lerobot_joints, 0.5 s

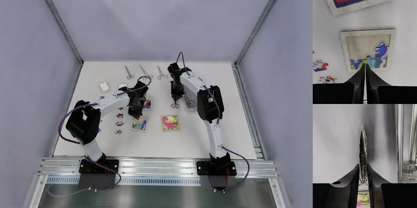R joints 24 133 111 -57 4 26, 423 -111 24, 20 1 -98, -3 -100 -2, 12. L joints -34 100 69 -46 -2 -22, 270 118 56, 21 -9 -97, -21 -98 5, 0. Camera -176 0 942, 52 1 -86, 2 -100 0
{"right_j1.pos": 23.7, "right_j2.pos": 133.0, "right_j3.pos": 111.3, "right_j4.pos": -57.2, "right_j5.pos": 3.9, "right_j6.pos": 25.9, "right_grip.pos": 14, "left_j1.pos": -34.2, "left_j2.pos": 99.6, "left_j3.pos": 68.6, "left_j4.pos": -45.7, "left_j5.pos": -2.3, "left_j6.pos": -21.5, "left_grip.pos": 0}

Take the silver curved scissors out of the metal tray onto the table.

{"right_j1.pos": 24.3, "right_j2.pos": 134.8, "right_j3.pos": 113.3, "right_j4.pos": -58.7, "right_j5.pos": 4.7, "right_j6.pos": 25.4, "right_grip.pos": 0, "left_j1.pos": -34.2, "left_j2.pos": 99.6, "left_j3.pos": 68.6, "left_j4.pos": -45.7, "left_j5.pos": -2.3, "left_j6.pos": -21.5, "left_grip.pos": 0}
